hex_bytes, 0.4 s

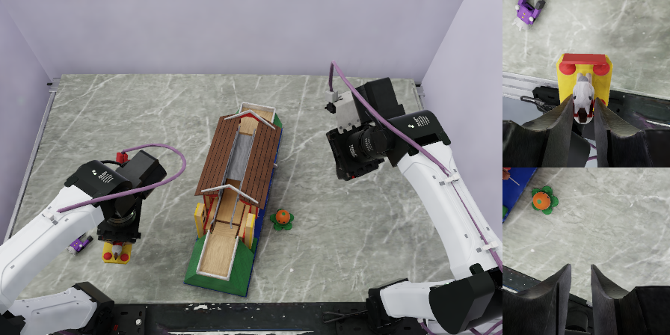R 213 732 446, -23 89 41, 89 2 45, 19. L -251 821 329, -24 94 24, 97 24 1, 19. Camera 974, 3 85 52, 100 -3 0

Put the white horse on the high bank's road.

800800800800800800C617E8A016F56CF8CB782FFF
